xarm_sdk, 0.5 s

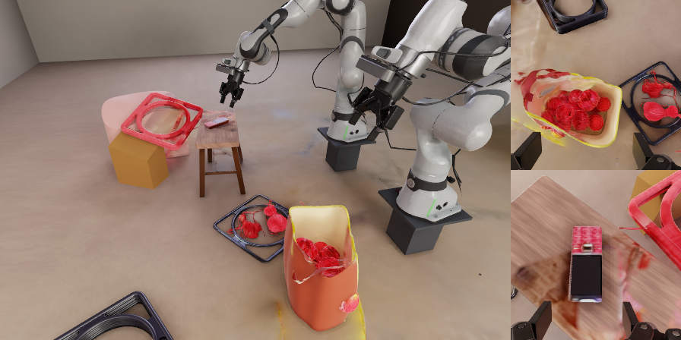R 596 -418 395, 42 24 -88, 51 -86 0, 72. L 346 374 582, 46 -2 -89, 4 -100 4, 88. Camera 792 1033 935, -19 -82 -54, -97 23 0
right.set_servo_cartesian([596.2, -417.7, 395.5, 179.9, -28.8, 30.4])
right.set_gripper_position(690)
left.set_servo_cartesian([346.4, 374.0, 581.5, 177.3, -27.2, 3.8])
left.set_gripper_position(850)

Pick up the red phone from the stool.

right.set_servo_cartesian([609.6, -405.7, 375.1, 179.9, -30.0, 31.4])
right.set_gripper_position(696)
